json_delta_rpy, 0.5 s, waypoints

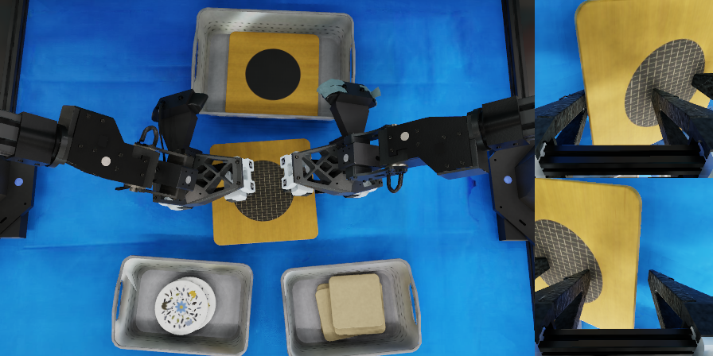R -10 -60 55, -3 45 -89, 5 -89 -45, 55. L -18 55 55, 3 -46 -89, 6 -88 47, 55. Camera -156 6 786, 21 -1 -98, 0 -100 1

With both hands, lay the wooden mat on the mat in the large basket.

{"right": {"position": {"x": -0.2, "y": 4.2, "z": 0.7}, "rotation": {"roll": 0.1, "pitch": -0.2, "yaw": 0.2}, "grip": 0.57}, "left": {"position": {"x": 2.5, "y": -1.5, "z": 0.4}, "rotation": {"roll": 0.3, "pitch": -0.3, "yaw": 0.0}, "grip": 0.57}}
